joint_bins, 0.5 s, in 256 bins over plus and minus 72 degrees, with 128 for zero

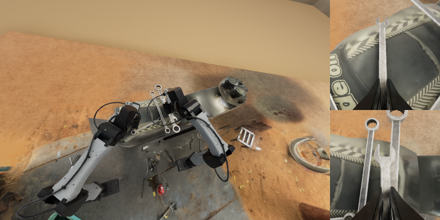R joints 23 90 105 -69 7 9, 360 -178 63, 58 12 -80, 20 -98 0, 13. L joints -45 96 103 -57 -12 -11, 336 29 40, 59 -29 -75, -47 -88 -3, 10. Camera 58 -3 643, 41 -23 -88, -26 -96 13

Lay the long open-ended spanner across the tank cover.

128 128 128 128 128 128 0 117 140 136 110 102 81 0
